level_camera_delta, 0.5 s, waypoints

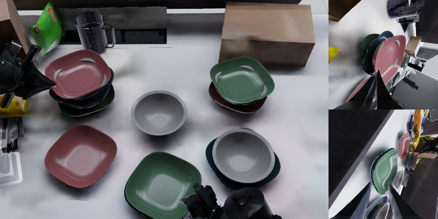R 40 651 247, -60 61 52, -43 -79 43, 40. L -279 605 531, 61 71 36, 59 -71 38, 3. Camera 708, -1 80 60, 100 2 0

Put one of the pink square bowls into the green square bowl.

R500500500500500500501 L500456501501500500497
